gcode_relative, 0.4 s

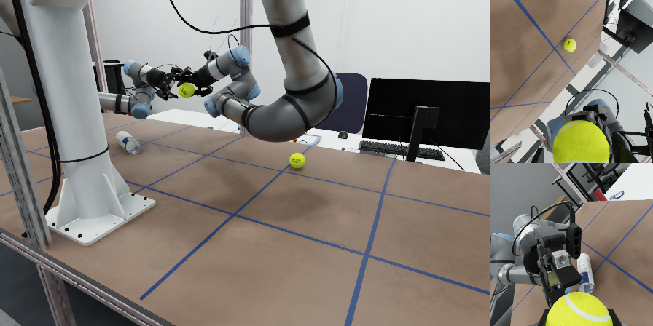R 493 9 330, 2 88 -47, 66 -36 -65, 68. L 493 18 334, -2 -98 -21, 67 -17 73, 88. Camera -507 -817 520, 81 44 -38, 48 -88 1

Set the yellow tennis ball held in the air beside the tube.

T1 G91 G1 X-0.2 Y5.6 Z1.5 A0.0 B0.0 C0.0 S27.9
T2 G91 G1 X-0.1 Y-5.6 Z-1.5 A0.0 B0.0 C0.0 S76.6
